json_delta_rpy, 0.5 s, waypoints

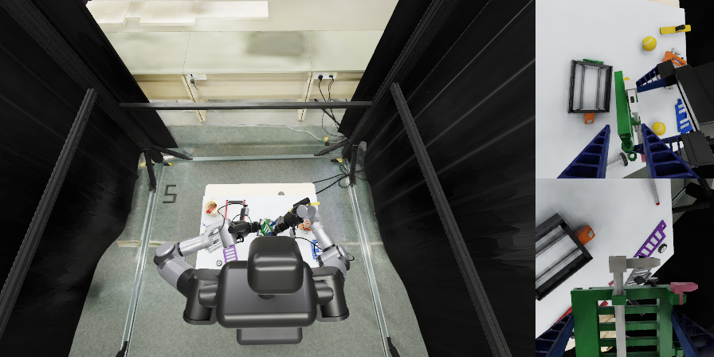R 288 -18 151, -26 69 -68, -73 32 61, 92. L 303 35 226, 32 -50 -81, -5 -86 51, 33. Camera 40 -1 1440, 42 -1 -91, -2 -100 1

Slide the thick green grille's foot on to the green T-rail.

{"right": {"position": {"x": 1.2, "y": 5.7, "z": 7.1}, "rotation": {"roll": 1.4, "pitch": 7.0, "yaw": -13.2}, "grip": 0.49}, "left": {"position": {"x": 0.4, "y": -0.2, "z": 0.6}, "rotation": {"roll": -0.1, "pitch": 0.0, "yaw": 0.0}}}
